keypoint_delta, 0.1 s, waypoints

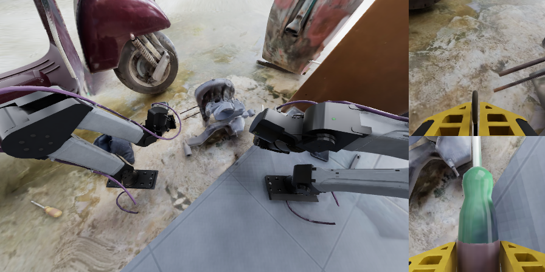R 216 416 213, 5 88 47, 96 8 -25, 30. L -200 520 412, 7 52 85, 99 -13 0, 2. Camera 736, -2 87 49, 100 2 0

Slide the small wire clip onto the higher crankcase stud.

R513509506563500496518492495 L504507505475489509484490505
